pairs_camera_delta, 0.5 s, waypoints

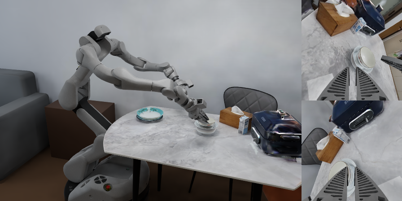R 356 129 1771, 65 51 56, -15 81 -57, 19. L 307 53 1992, 48 81 -34, -15 -30 -94, 19. Camera 851, 0 -94 -34

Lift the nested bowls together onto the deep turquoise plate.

R: position x=-1 y=+4 z=+0 rotation rx=-0.4 ry=+0.0 rz=+0.1 grip=+2 | L: position x=+82 y=+17 z=-47 rotation rx=+3.0 ry=-0.6 rz=-0.5 grip=+1
